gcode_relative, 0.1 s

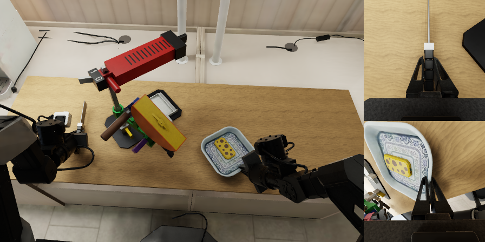R 322 -170 69, 43 31 -85, -70 -48 -53, 2. L 412 367 61, 76 8 -64, 10 -99 -1, 14. Camera 40 -6 774, 53 4 -85, 7 -100 0

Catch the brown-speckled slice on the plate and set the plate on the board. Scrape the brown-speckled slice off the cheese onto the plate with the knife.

T1 G91 G1 X0.7 Y0.3 Z-1.8 A0.0 B0.0 C0.0 S0.0
T2 G91 G1 X-0.3 Y-0.1 Z-1.1 A0.0 B0.0 C0.0 S0.0
